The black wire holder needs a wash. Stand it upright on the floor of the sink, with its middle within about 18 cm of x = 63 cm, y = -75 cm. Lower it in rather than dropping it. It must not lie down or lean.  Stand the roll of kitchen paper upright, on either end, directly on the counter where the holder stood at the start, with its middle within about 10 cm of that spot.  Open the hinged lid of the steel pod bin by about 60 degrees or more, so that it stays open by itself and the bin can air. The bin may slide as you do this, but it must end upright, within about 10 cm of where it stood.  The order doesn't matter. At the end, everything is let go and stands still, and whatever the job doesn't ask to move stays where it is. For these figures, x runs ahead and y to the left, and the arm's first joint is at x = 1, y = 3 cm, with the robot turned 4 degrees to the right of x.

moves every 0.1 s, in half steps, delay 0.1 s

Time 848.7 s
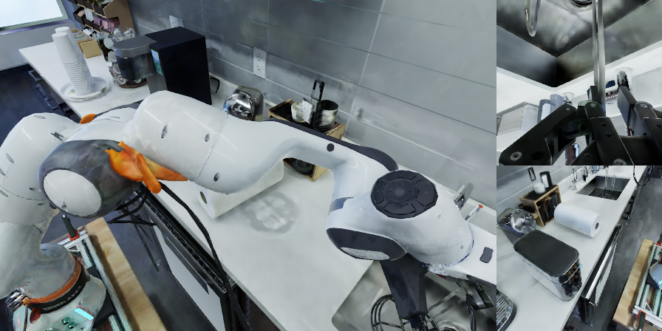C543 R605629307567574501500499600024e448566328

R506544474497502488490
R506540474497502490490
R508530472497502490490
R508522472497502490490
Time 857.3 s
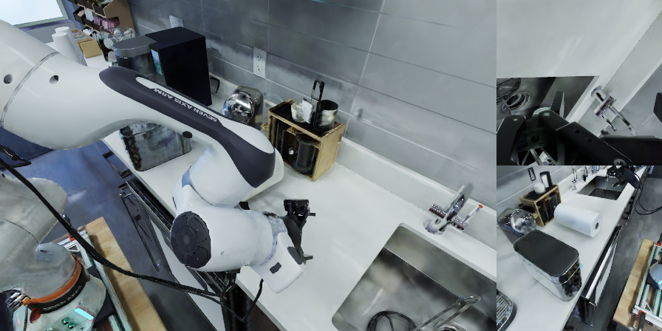C543 R534632337561565545512437576088e396533326

R436478534516516507500
R434476533514518505500
R430474533512522505500
R421476537514526507500
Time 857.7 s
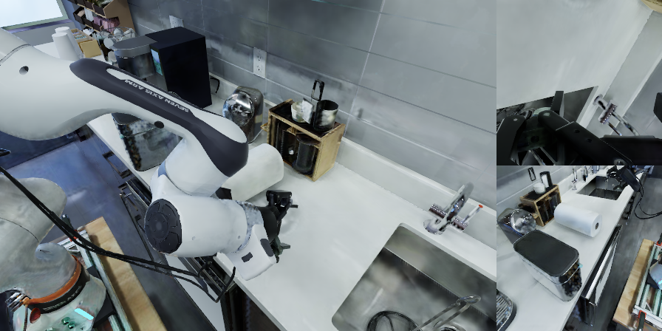C543 R523632343560565546521431569088e386532328

R440478528508522505500
R436476530508524505500
R432478529508526505500
R423480537510528505500
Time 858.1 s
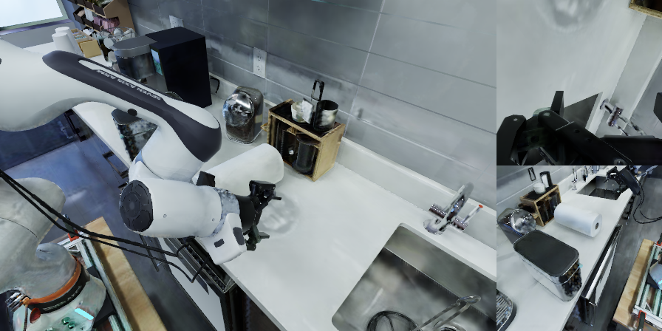C543 R513631348561566544532429563088e374532329

R417484542510528505500
R415486544510526503500
R417486544510526503500
R419492544510522501500
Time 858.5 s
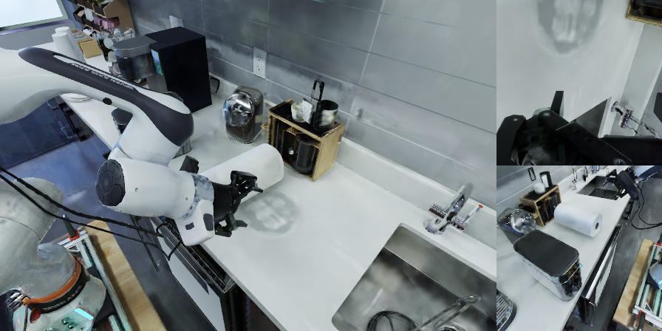C543 R499631356562567540544428554088e361535330

R421498547510520501500
R424502549508518499500
R428508551508514499500
R430514553508512497500
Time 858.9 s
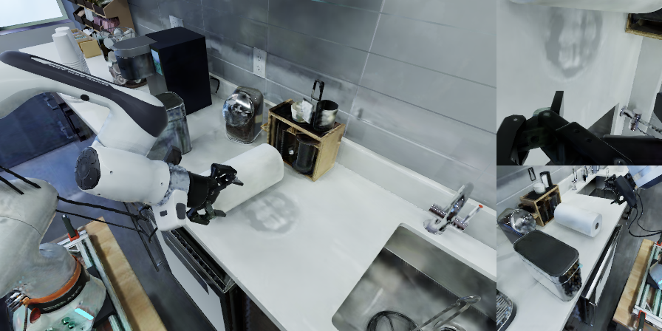C543 R489633364563567539549427547088e351538329

R432518553508510497500
R455508535506506496500
R459512537504502496500e478512496
R459516543506500494500e480512505
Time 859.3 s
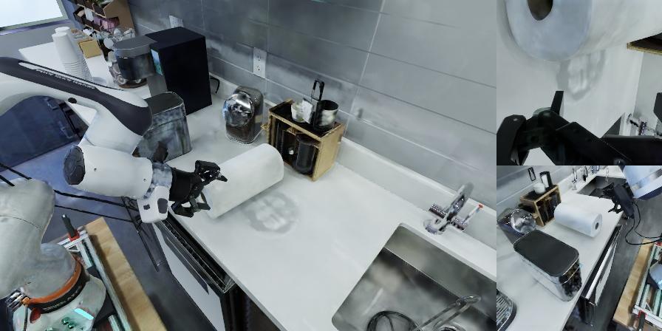C543 R478638372563566541552425541088e345541328

R452524551506498494500
R463518542502498494500
R467514538500496494500
R473510536502496494500
